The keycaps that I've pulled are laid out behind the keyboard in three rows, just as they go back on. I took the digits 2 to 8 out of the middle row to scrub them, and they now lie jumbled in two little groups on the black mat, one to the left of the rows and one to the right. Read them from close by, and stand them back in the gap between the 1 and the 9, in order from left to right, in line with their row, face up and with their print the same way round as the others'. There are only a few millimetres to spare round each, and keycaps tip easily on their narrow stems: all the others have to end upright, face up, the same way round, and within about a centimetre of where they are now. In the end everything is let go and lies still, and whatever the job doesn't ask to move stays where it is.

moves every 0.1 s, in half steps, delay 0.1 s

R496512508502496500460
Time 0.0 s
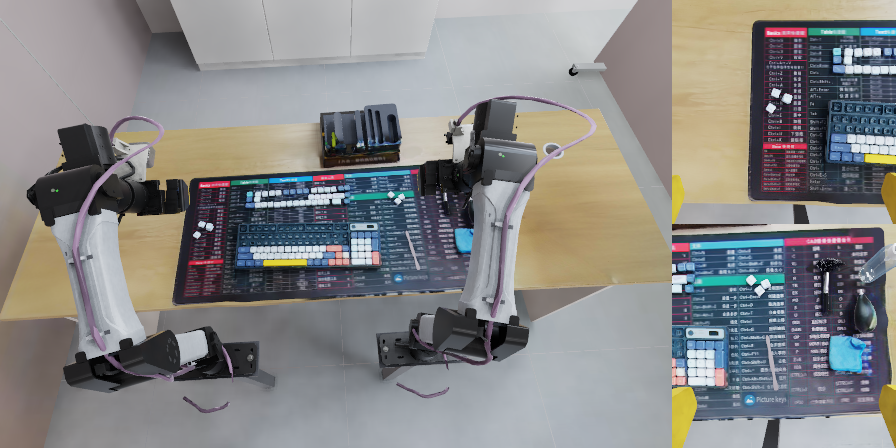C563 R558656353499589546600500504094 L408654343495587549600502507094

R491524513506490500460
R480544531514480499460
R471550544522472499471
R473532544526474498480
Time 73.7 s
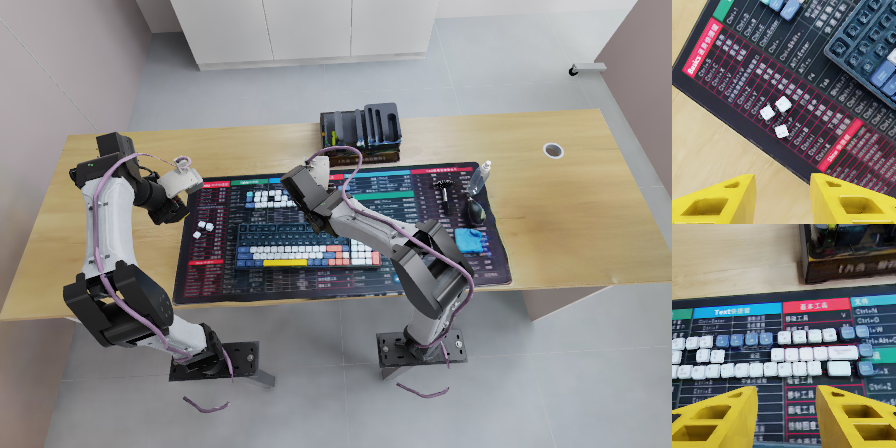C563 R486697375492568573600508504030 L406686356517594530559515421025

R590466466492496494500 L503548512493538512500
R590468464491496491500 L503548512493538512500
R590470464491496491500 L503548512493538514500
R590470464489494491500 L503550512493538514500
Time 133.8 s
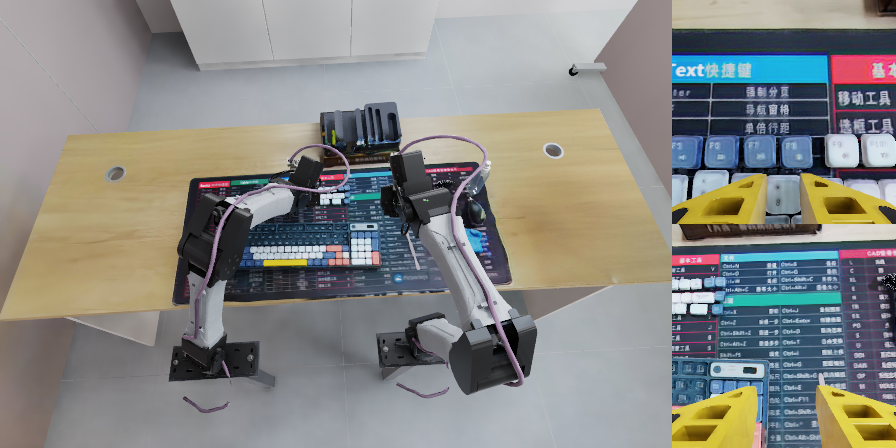C563 R534683360497581559600500505030 L473728391497582557600499506017

L504484502504500498500
L506472504506500496500
L506456506508500495500
L507438508512500493500
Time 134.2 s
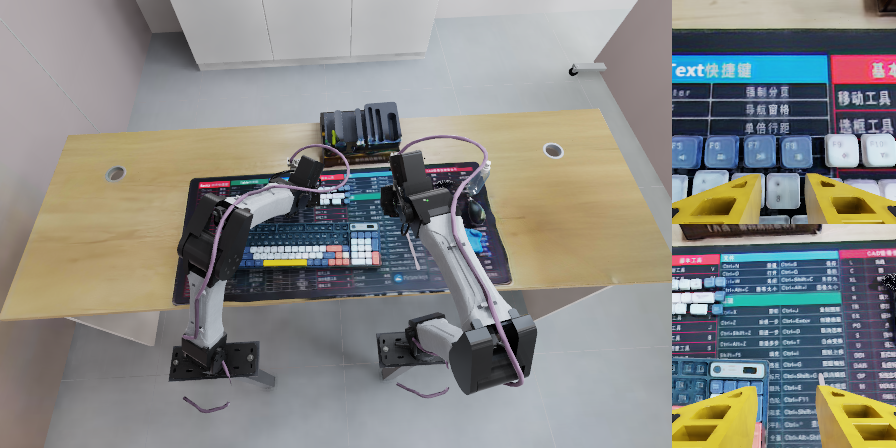C563 R534683360497581559600500505030 L473728391497582557600499506020

L502400506519500489509
L496364504525500486509
L467348480525500488506
L437358456519500491500
L422400439508500497500
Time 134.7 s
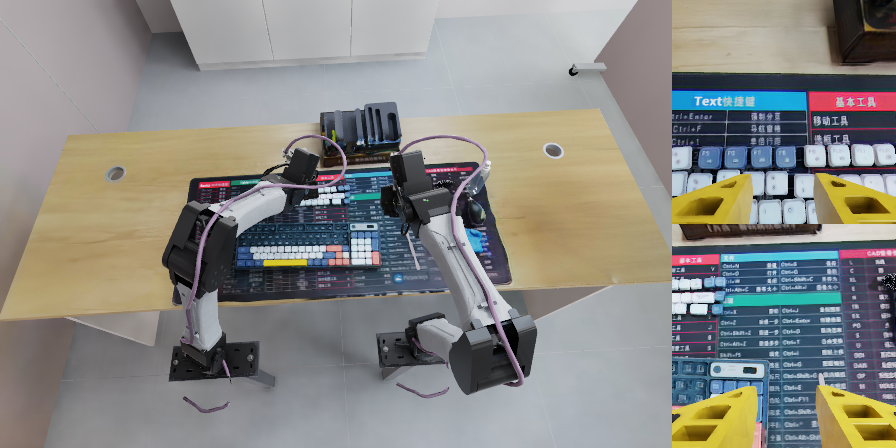C563 R534683360497581559600500505030 L473712390502576565600494505029

L414434438500498502500
L418458439496500504500
L443476450494502504500
L445472450494502504500
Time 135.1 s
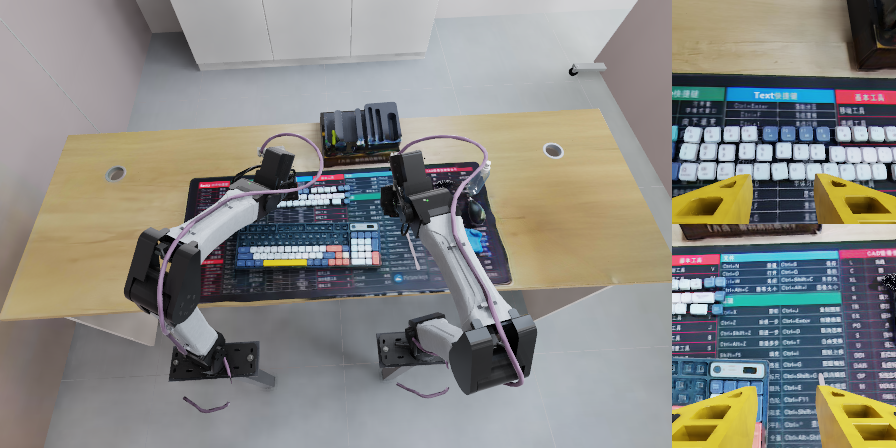C563 R534683360497581559600500505030 L461702382501575566600493506029

L441464448496500504500
L428460439494500504500
L441462450
L441464450496500502500
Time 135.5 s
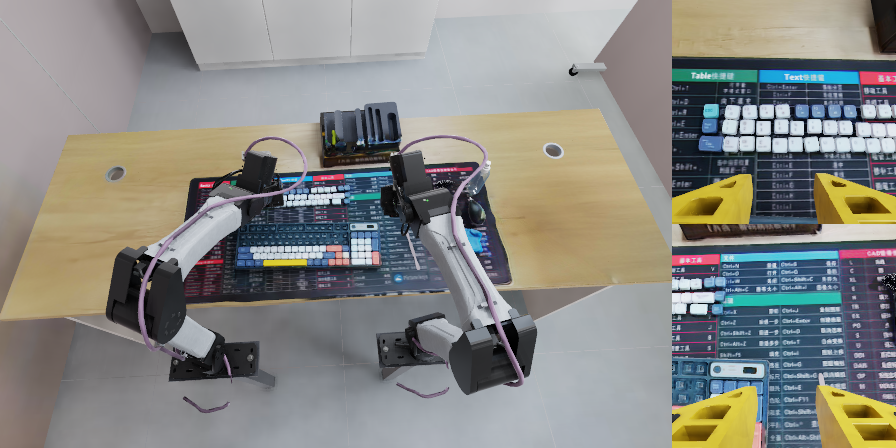C563 R534683360497581559600500505030 L452698376500577564600495506029

L441470444494502504500
L428472433490502505500
L443472446492502503500
L445470444492502503500
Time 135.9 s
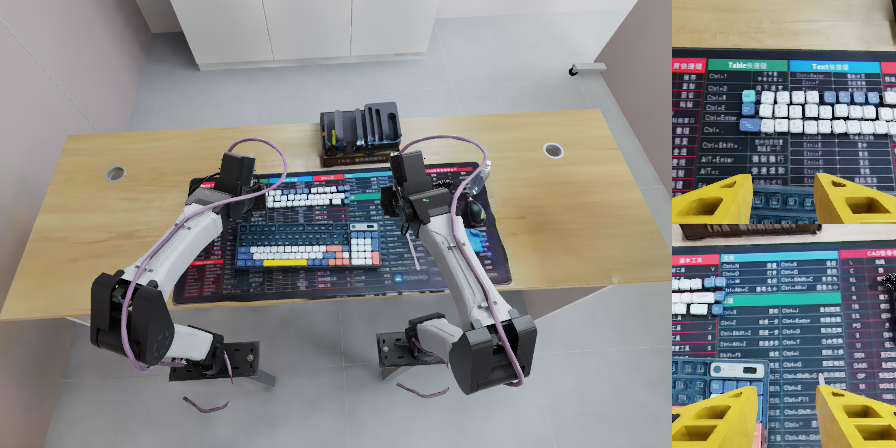C563 R534683360497581559600500505030 L443693370498578562600497507029

L444474440490502503500
L432470436488502503500
L445472444492502501500
L455474449492504501500
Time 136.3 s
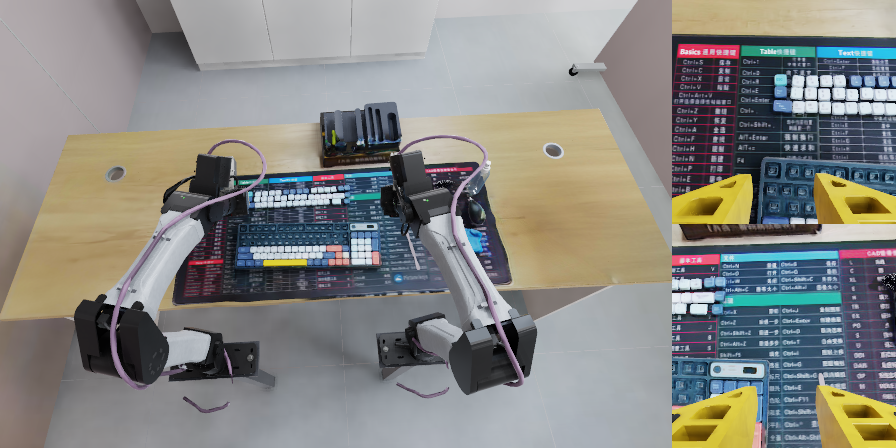C563 R534683360497581559600500505030 L433689363496581558600499508029

L465474456492504501500
L462472460494502502500
L466466466
L474462472502502500500
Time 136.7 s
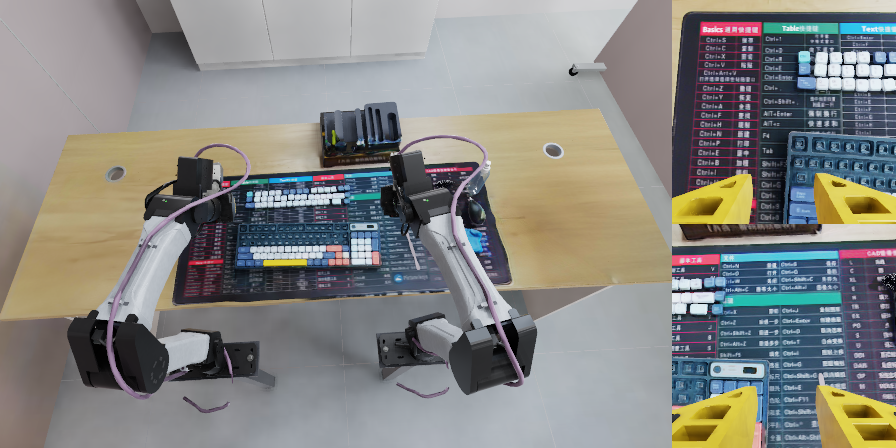C563 R534683360497581559600500505030 L427689357495585553600501508029

L481462479
L485464483502502498500
L485466485
L483466485
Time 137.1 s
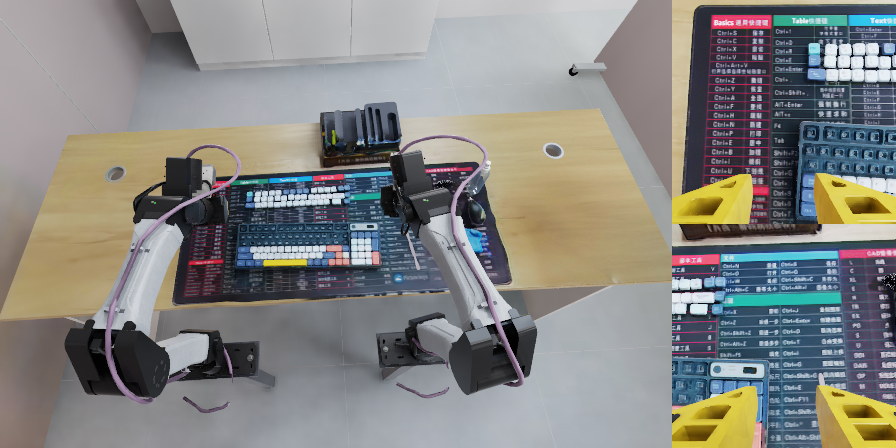C563 R534683360497581559600500505030 L424687355495586551600502507029

L483468485
L485468485504502498500
L491468487506502498500
L497468492506502498500
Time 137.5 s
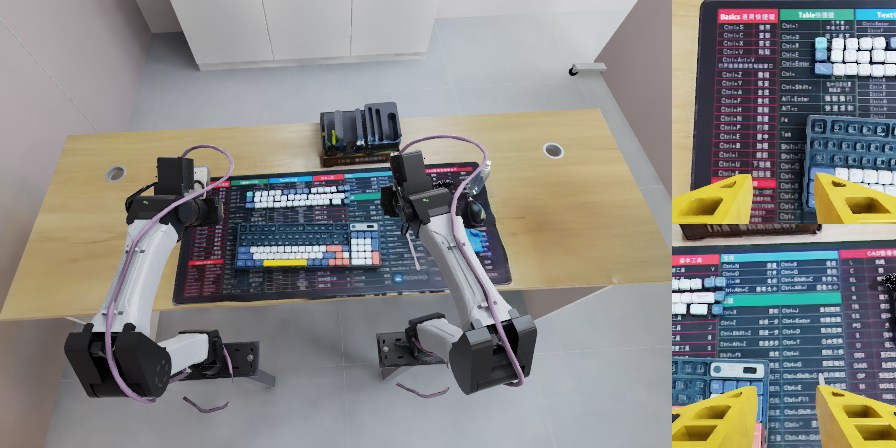C563 R534683360497581559600500505030 L422686353495587550600501507029

L499472492508500499500
L498472494508500499500
L498472496508500499500
L498472496508500499500
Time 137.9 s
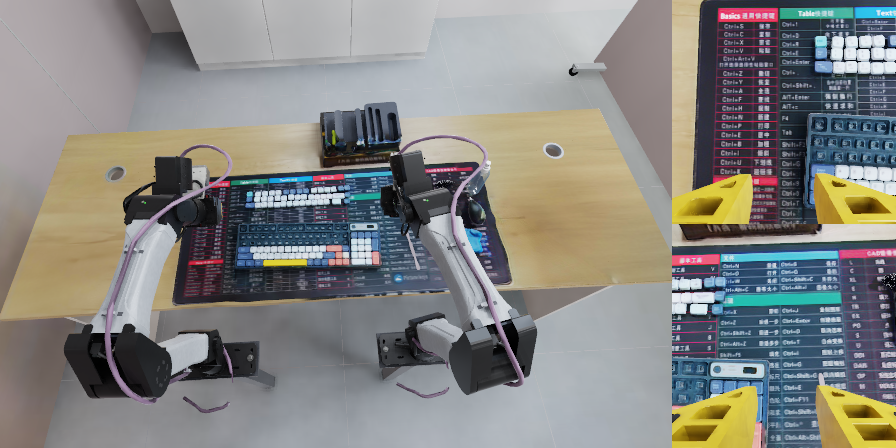C563 R534683360497581559600500505030 L421686353496587549600501506029

L498474496508500499500
L498484498
L498494498
hold
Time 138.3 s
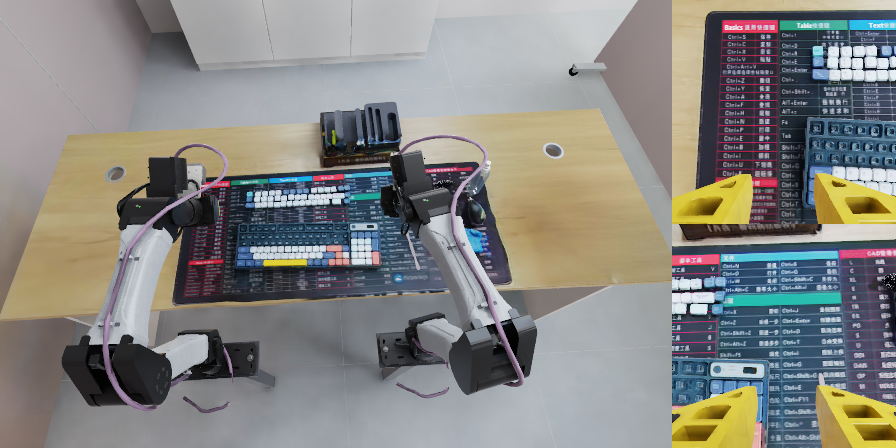C563 R534683360497581559600500505030 L421682352496585553600500506029

hold
hold
hold
hold
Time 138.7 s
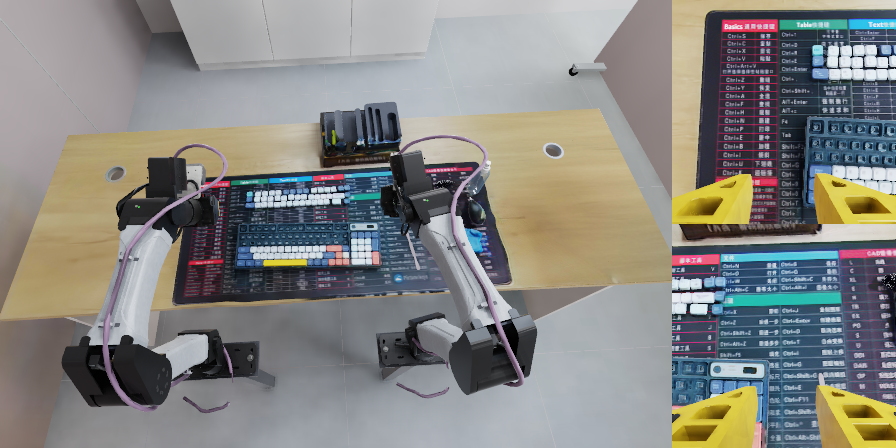C563 R534683360497581559600500505030 L421682352496585553600500506029

hold
hold
hold
hold
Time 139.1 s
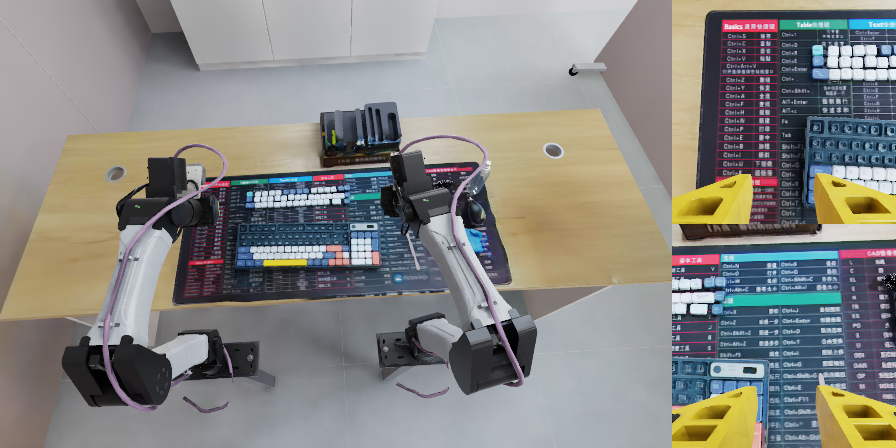C563 R534683360497581559600500505030 L421682352496585553600500506029

hold
hold
hold
hold
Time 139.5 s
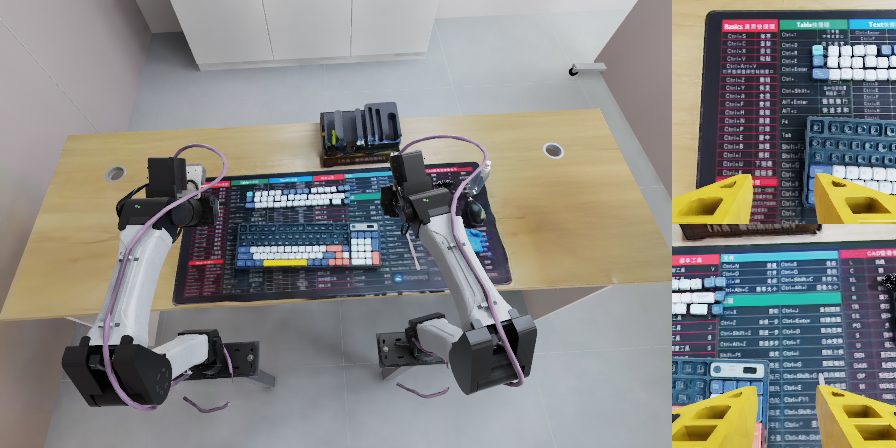C563 R534683360497581559600500505030 L421682352496585553600500506029

done
